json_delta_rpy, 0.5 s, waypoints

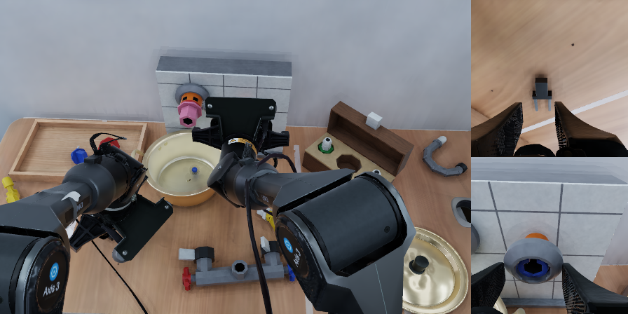R 419 -19 149, 93 0 -38, 0 -100 0, 56. L 238 211 57, 19 33 -92, -87 49 0, 33. Camera -133 -41 702, 64 4 -77, 6 -100 0

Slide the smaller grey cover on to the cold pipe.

{"right": {"position": {"x": 10.9, "y": 1.5, "z": -0.4}, "rotation": {"roll": -0.1, "pitch": -3.2, "yaw": -0.5}, "grip": 0.16}, "left": {"position": {"x": 0.2, "y": 0.2, "z": 0.2}, "rotation": {"roll": 0.1, "pitch": 0.0, "yaw": -0.1}, "grip": 0.35}}
